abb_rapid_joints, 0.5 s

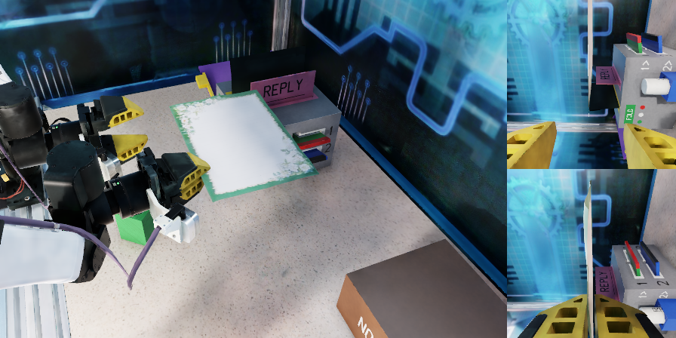R joints 61 85 32 54 55 90, 296 -53 221, 99 11 0, 0 0 -100, 1. L joints -73 73 23 50 -72 90, 232 94 219, 100 -2 0, 0 0 -100, 49. Camera 160 -514 658, 32 67 -67, 91 -41 3
T_ROB_R: MoveAbsJ [60.7,84.8,31.7,54.0,55.2,89.5], vmax, fine, tool0;
T_ROB_R: g_MoveTo 1.3;
T_ROB_L: MoveAbsJ [-72.7,72.7,22.6,49.7,-71.9,89.8], vmax, fine, tool0;
T_ROB_L: g_MoveTo 49.1;

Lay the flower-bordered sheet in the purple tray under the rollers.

T_ROB_R: g_MoveTo 0.0;
T_ROB_L: MoveAbsJ [-61.5,76.9,26.0,51.3,-59.0,90.4], vmax, fine, tool0;
T_ROB_L: g_MoveTo 50.4;
